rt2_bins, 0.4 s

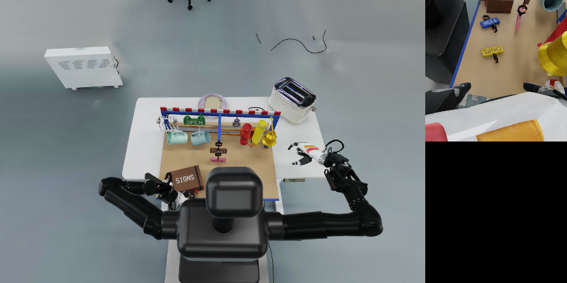R 366 -345 261, -4 71 -70, 98 17 12, 69, tips -46 103 190, -50 195 197, -51 123 149, -71 125 142, -93 128 136. L 226 141 49, 75 -16 -64, -61 -54 -59, 0, tips -1 145 166, 6 172 180, 17 140 131, 32 150 122, 53 158 115. Camera -172 33 1299, 51 1 -86, 3 -100 0

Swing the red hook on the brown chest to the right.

0 128 128 128 128 128 128 51 128 128 128 128 128 128 128 128 128 128 128 128 128 128 128 134 129 127 128 128 128 255 128 128 128 128 128 128 128 128 128 128 128 128 128 128 128
